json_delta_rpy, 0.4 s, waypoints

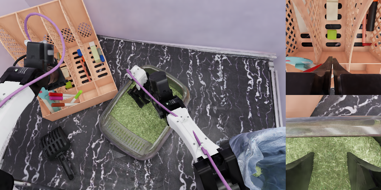R 500 66 27, 40 71 -58, 87 -50 0, 63. L 460 360 121, 44 27 -85, 52 -86 0, 0. Camera 229 2 775, 33 5 -94, 15 -99 0

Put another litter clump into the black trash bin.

{"right": {"position": {"x": -1.0, "y": -1.4, "z": -3.0}, "rotation": {"roll": -0.2, "pitch": 0.3, "yaw": -0.2}, "grip": 0.10}, "left": {"position": {"x": 0.0, "y": -0.2, "z": -0.2}}}
